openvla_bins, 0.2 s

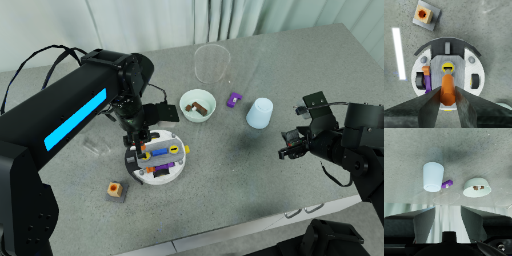R 238 12 581, -25 -21 94, -94 29 -19, 39. L -131 31 614, 0 53 85, -26 -82 51, 18. Camera 713, 1 -52 -85

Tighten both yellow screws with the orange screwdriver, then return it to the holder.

128 128 128 128 128 128 122 128 130 131 128 128 128 0
